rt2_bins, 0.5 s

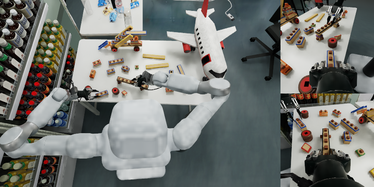R 463 21 58, 25 66 -71, 93 -36 -1, 31. L 387 279 46, 20 -68 -71, -96 -27 -1, 41. Camera -27 -25 1216, 32 -1 -95, -6 -100 -1

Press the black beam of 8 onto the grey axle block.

0 128 128 124 128 128 128 255 128 128 128 128 128 128 138
